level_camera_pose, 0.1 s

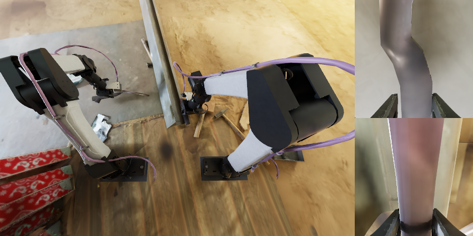R 54 551 209, -36 92 -13, 90 38 20, 27. L -412 602 355, 4 100 0, 21 -1 -98, 30. Camera 655, 2 95 31, 100 -2 0
R513638302464592487590538520027 L397650339504600500521499402030

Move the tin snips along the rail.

R513637302462592487590540520000 L397651339504600500521499402000
